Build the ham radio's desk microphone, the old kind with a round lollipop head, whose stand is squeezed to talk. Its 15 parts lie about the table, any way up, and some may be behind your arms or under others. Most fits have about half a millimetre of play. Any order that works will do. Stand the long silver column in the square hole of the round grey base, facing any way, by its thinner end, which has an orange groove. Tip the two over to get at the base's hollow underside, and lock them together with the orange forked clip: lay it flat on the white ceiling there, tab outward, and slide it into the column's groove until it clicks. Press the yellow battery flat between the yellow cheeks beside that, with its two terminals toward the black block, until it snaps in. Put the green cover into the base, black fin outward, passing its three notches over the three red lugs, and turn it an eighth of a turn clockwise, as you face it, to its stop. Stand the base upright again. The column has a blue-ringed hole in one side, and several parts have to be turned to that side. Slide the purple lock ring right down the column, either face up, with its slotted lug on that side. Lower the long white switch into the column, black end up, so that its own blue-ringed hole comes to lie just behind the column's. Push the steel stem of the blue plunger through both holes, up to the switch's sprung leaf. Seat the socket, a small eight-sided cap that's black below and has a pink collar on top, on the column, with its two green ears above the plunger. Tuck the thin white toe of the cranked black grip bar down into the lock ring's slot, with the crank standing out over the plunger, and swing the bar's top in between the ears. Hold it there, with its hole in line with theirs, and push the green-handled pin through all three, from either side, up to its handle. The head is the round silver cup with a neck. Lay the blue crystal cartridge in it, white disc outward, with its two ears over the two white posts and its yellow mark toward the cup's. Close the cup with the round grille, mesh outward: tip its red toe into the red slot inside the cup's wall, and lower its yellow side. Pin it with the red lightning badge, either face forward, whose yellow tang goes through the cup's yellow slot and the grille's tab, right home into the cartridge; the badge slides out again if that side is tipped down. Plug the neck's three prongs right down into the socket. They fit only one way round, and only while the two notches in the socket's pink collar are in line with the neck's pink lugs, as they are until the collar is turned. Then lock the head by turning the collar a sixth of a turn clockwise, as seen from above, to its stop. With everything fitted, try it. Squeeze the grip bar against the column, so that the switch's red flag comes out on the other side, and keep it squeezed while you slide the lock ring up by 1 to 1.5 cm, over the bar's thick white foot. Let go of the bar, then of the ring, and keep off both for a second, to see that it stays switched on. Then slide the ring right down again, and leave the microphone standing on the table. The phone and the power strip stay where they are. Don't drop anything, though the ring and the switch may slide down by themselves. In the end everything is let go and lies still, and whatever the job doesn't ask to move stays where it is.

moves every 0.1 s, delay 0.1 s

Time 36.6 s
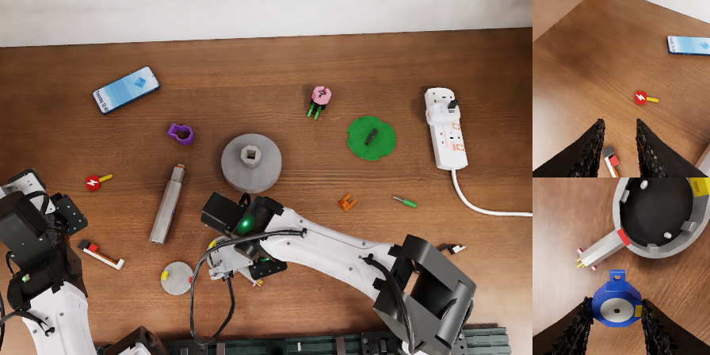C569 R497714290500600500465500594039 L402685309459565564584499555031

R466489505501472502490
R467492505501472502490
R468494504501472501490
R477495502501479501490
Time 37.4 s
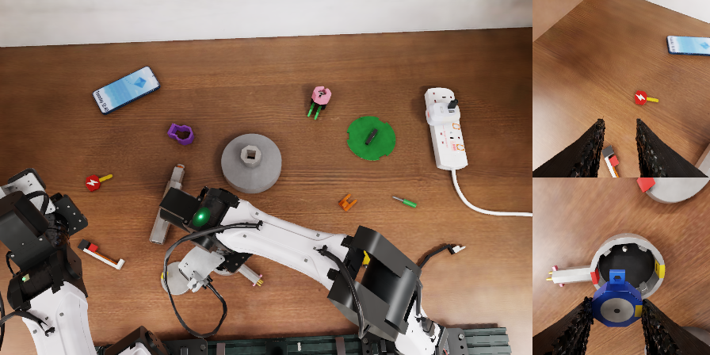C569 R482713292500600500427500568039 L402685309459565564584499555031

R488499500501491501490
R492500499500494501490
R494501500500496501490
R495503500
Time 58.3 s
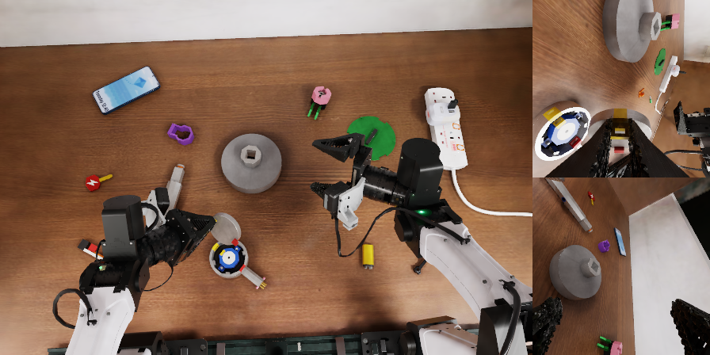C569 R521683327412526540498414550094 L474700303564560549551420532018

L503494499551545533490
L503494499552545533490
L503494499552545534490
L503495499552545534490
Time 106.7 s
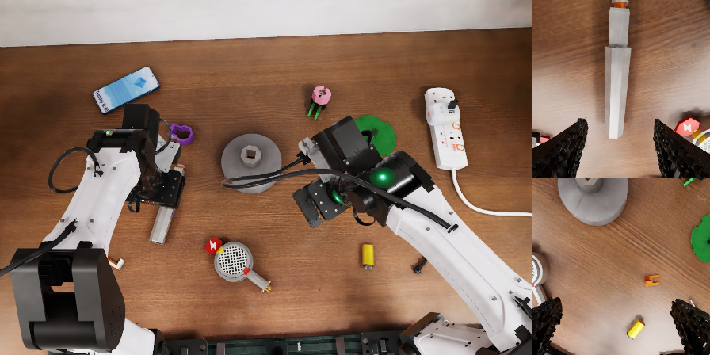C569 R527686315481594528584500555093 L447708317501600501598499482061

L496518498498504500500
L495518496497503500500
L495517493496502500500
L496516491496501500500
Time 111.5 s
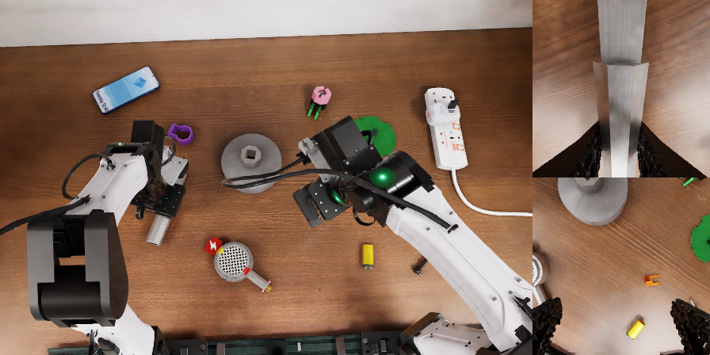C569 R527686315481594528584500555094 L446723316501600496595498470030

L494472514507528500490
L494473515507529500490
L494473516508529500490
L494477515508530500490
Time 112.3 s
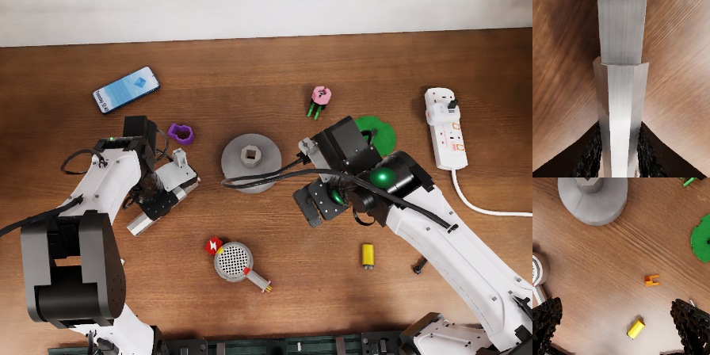C569 R527686315481594528584500555094 L443721316501600494565495424030

L494490511505530500490
L495493509504530499490
L495497508504529499490
L495499509504529499490
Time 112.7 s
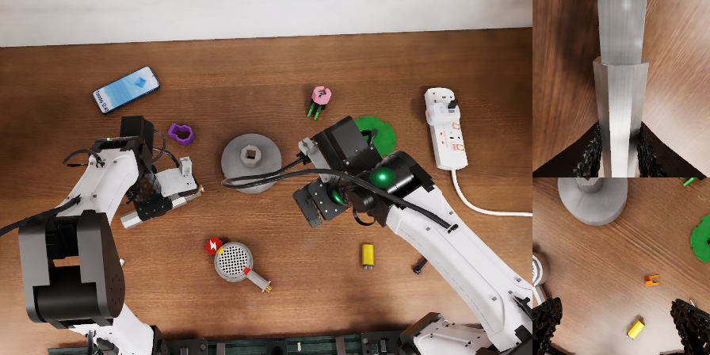C569 R527686315481594528584500555094 L442721317501600495541495409030

L495502507503530499490
L496505504501525499490
L497506503501519500490
L498506502501515500490
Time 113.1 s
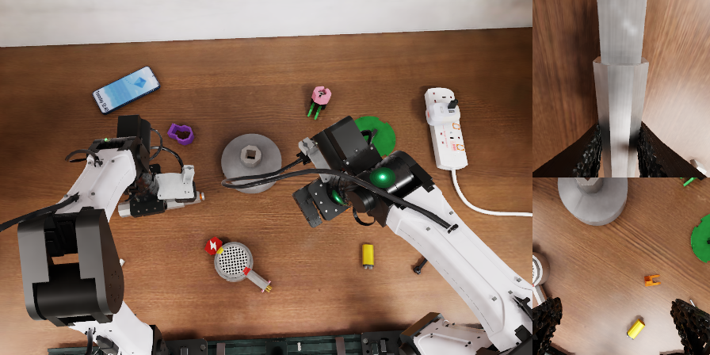C569 R527686315481594528584500555094 L440723319500600497516497401030

L498503502501510500490
L499503503501506499490
L499504504502503499490
L499503504
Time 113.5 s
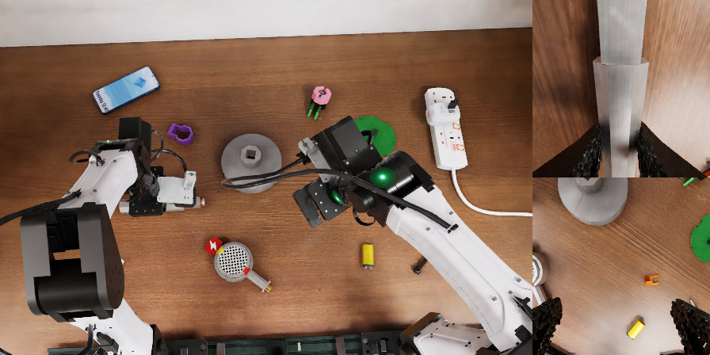C569 R527686315481594528584500555094 L440725319500600498506498400030

hold
hold
hold
hold
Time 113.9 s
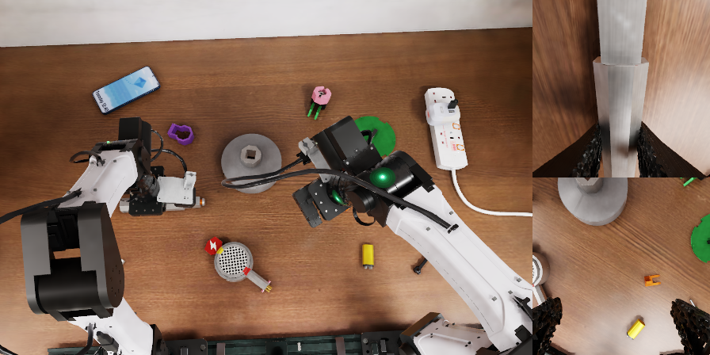C569 R527686315481594528584500555094 L440726320500600498505498400030

L500497506502500500514
L499493512503500500514
L499484511504500500511
L500476510505500501500
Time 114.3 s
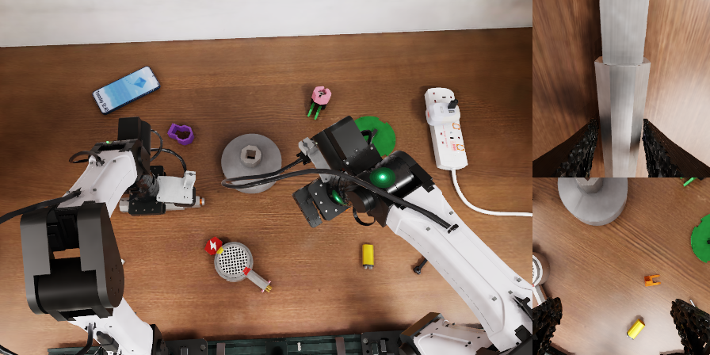C569 R527686315481594528584500555094 L439725320500600499505499400042

L500471504502500500500
L501468499500500500500
L500470506503500500500
L500475510506500501500
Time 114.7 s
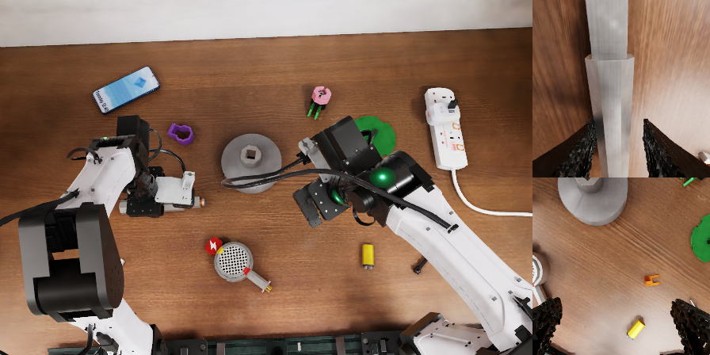C569 R527686315481594528584500555094 L440722317501600493505493400043

L500480511506500501500
L500481510506500500500
L500481510506500500500
L500481510506500501500
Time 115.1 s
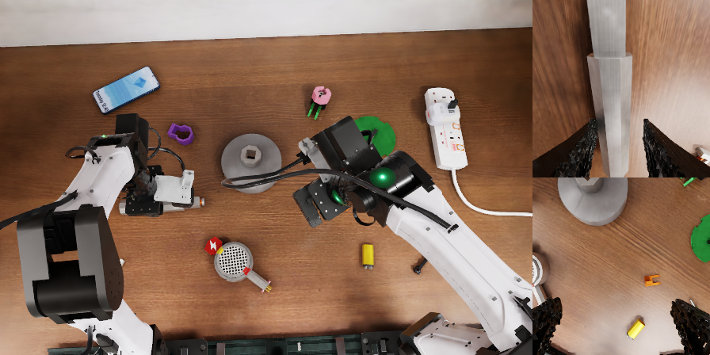C569 R527686315481594528584500555094 L440721318501600494505494400043

L500484510506500500500
L501491506503500500500
L501497502
hold
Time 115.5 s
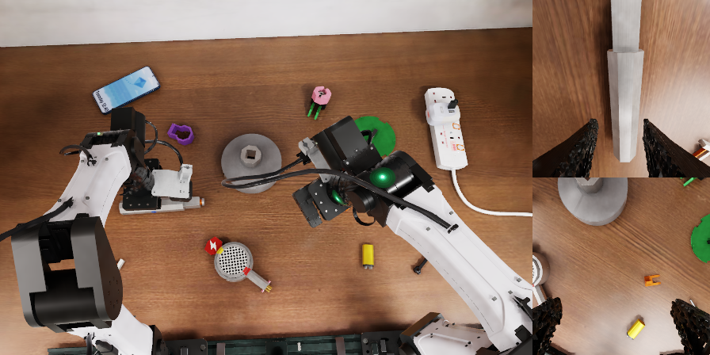C569 R527686315481594528584500555094 L439717320500600499505499400043

hold
hold
hold
L507488499500496496519
L514474498500493492519
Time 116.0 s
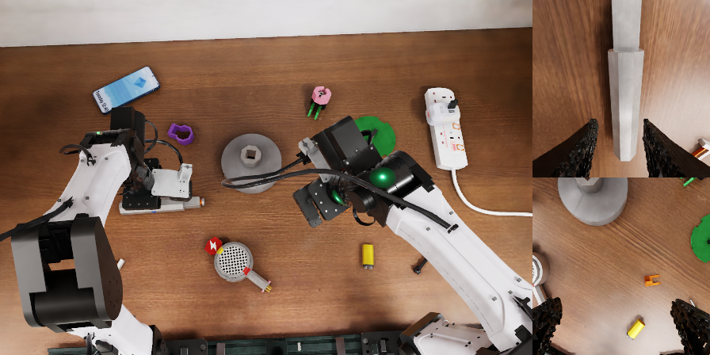C569 R527686315481594528584500555094 L439716320500600498505498400048

L513477501501471492510
L509484505502451495500
L506495502499436496500
L504499500496428497500
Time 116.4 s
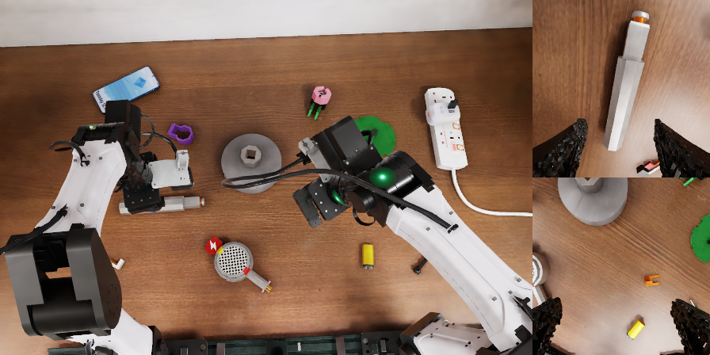C569 R527686315481594528584500555094 L442710320506600499532498405062

L504500499496425497500
L503500500495423498500
L502500499495422498500
L502500499495421498500
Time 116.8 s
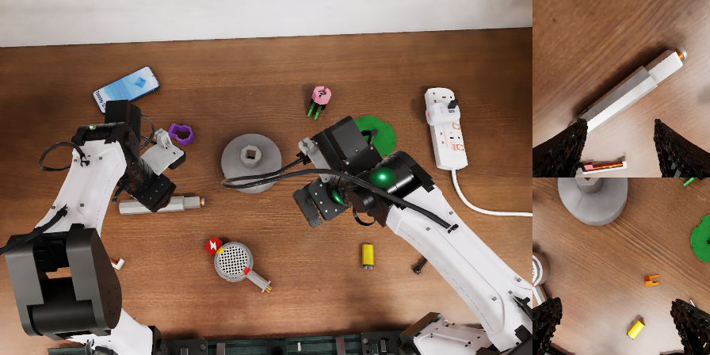C569 R527686315481594528584500555094 L442710320507600500590494458062

L502500499495421498500
L502500499495421498500
L502500499495421499500
L501500498494421499500
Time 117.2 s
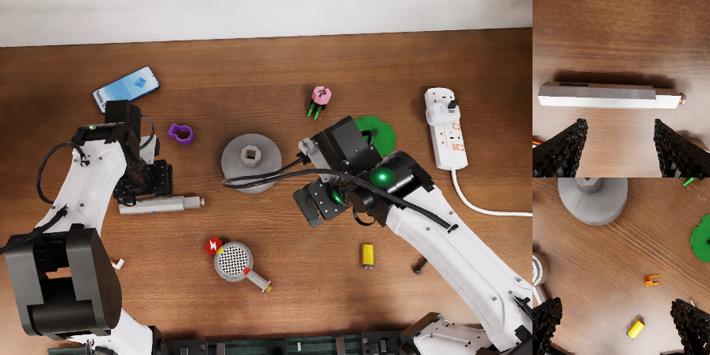C569 R527686315481594528584500555094 L443710320507600500597493523062

L500500498494421499500
L500500499495421499500
L500500499495421499500
L500500499495421499500
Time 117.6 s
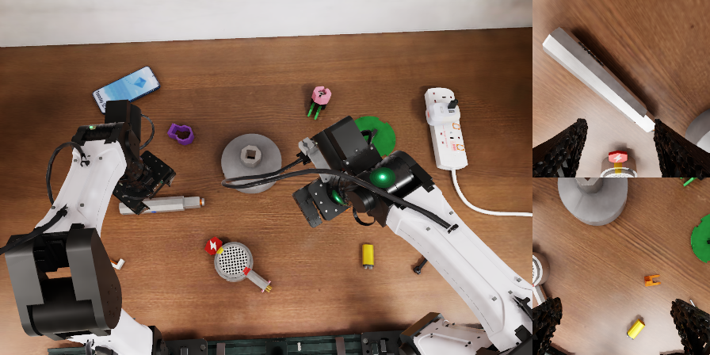C569 R527686315481594528584500555094 L443710320507600500555496584062

L503502498495441498500
L505505497497462497500
L507507497498478496500
L507509496499486496500
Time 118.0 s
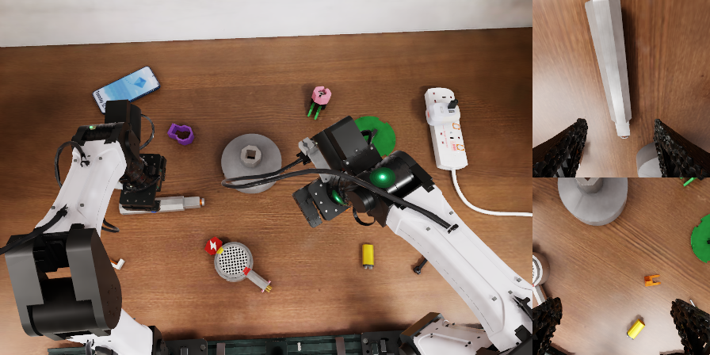C569 R527686315481594528584500555094 L444710321509600501503499600062

L508511493498490495500
L508512491497493495500
L506510491497495497500
L504509491497497498500
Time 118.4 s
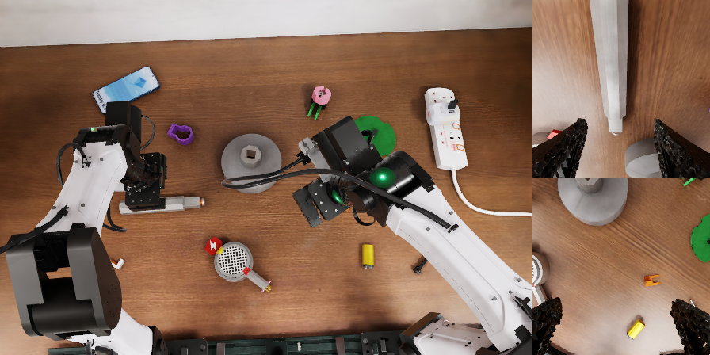C569 R527686315481594528584500555094 L446711322513599502494498600062

L502509491498498499500
L501509492
L501508492
L501507492
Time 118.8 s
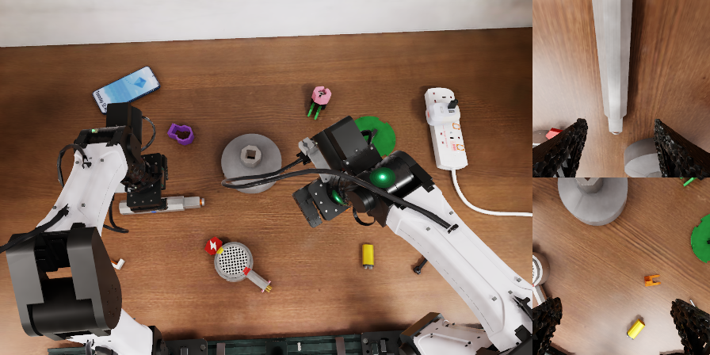C569 R527686315481594528584500555094 L446712321514599502493499600062

L500505494
L500502496
hold
hold
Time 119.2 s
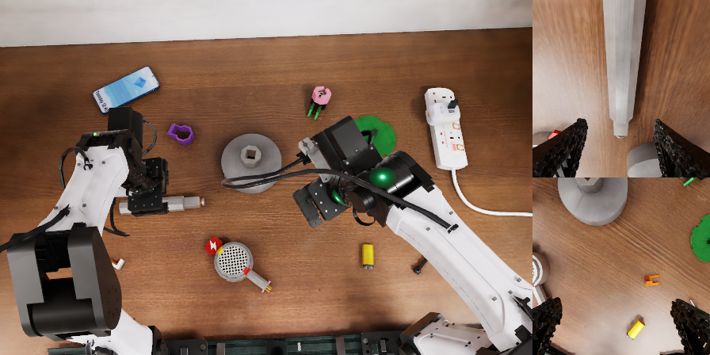C569 R527686315481594528584500555094 L447713319514599501492501600062

hold
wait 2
L502509501
L503517501
L503516499
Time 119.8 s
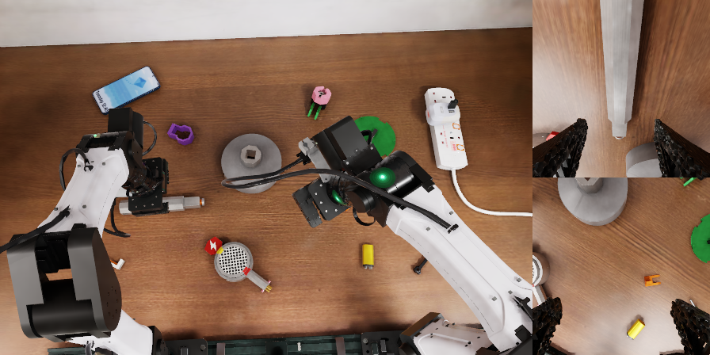C569 R527686315481594528584500555094 L447714320514599503491498600062

L503519497496501500500
L504520498496501500500
L504522497496501500500
L504523494495501500500
